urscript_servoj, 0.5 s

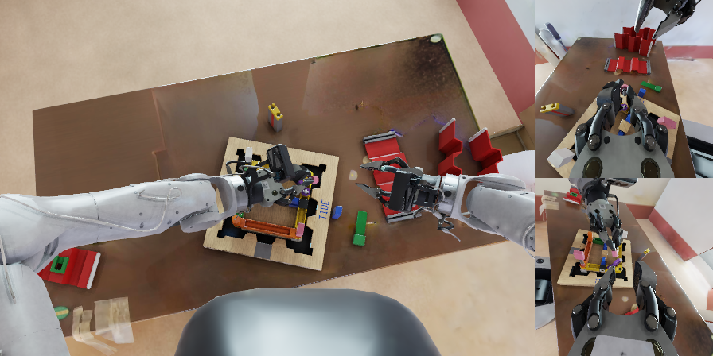R joints 43 -48 -86 -99 -29 -10 -54, 425 -167 241, 28 91 -31, 93 -18 31, 31. L joints 1 -57 31 -95 15 -2 20, 429 -59 187, 32 -90 -29, -94 -33 0, 6. Camera 190 16 1005, 28 1 -96, 4 -100 0
servoj([0.7559, -0.8457, -1.4952, -1.7247, -0.5069, -0.1785, -0.9497]) # right
rq_move(189) # right
servoj([0.0117, -1.0017, 0.5410, -1.6494, 0.2693, -0.0272, 0.3446]) # left
rq_move(243) # left

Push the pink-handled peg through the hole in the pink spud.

servoj([0.6757, -0.9430, -1.3710, -1.6846, -0.5285, -0.1458, -0.9843]) # right
rq_move(187) # right
servoj([0.0417, -0.9052, 0.5566, -1.6144, 0.3853, -0.1361, 0.5608]) # left
rq_move(255) # left
